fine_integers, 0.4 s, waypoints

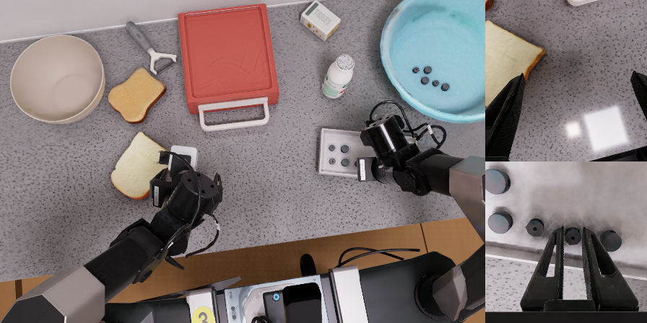R 269 -248 39, 26 -2 -97, -7 -100 0, 14. L 280 126 144, 62 -16 -77, -25 -97 0, 94. Camera 109 54 987, 22 -3 -98, -15 -99 0
26894,-24846,3882,31037,-1135,4044,1447,28027,12599,14388,28482,-3663,10388,9426

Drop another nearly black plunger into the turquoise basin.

26766,-24893,5925,31024,-1128,3950,492,28025,12598,14369,28484,-3669,10388,9500
